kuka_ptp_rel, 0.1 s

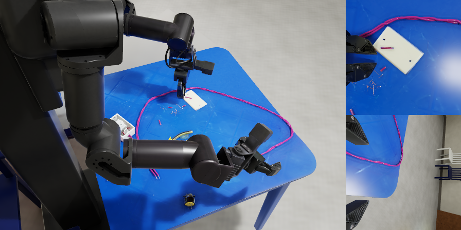R joints 5 -8 -17 -90 8 21 36, 484 -341 159, 79 22 -58, 26 -97 -1, 103. L joints -25 7 -39 -75 4 85 -13, 361 115 44, 0 0 -100, -59 -81 0, 17. Camera -17 -745 1040, 23 59 -77, 93 -36 0

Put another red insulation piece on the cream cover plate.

L: PTP_REL {A1 1.76, A2 0.02, A3 1.25, A4 -2.29, A5 1.80, A6 0.88, A7 3.29}
L: GRIP(16.9)
